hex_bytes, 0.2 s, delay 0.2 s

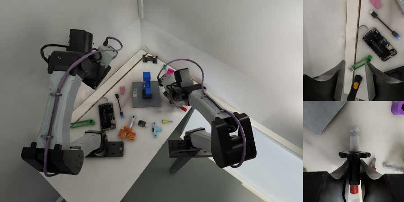R 127 797 418, -25 87 41, 67 -15 73, 17. L -220 593 404, 4 86 51, 79 28 -55, 36. Camera 837, 1 88 47, 100 -1 0

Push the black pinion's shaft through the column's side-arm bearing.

7F87FB80A80A7EF803F4780080080080080080098E
